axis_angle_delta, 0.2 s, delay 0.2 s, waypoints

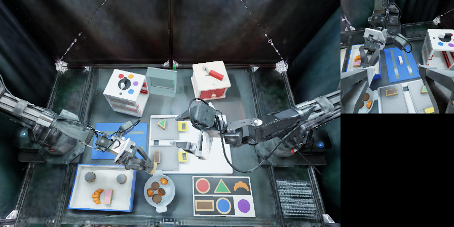R -54 -23 328, 17 86 -48, 98 -19 0, 61. L -134 70 198, -28 -88 -39, -9 43 -90, 36. Camera -255 -14 878, 42 1 -91, 1 -100 -1

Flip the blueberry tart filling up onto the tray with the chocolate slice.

right position: 0.0 0.0 0.0; rotation: 0.25 -0.31 -0.92 0.2; gripper: 6.1
left position: 2.7 -2.9 3.8; rotation: -1.00 0.04 0.08 19.1; gripper: 2.5
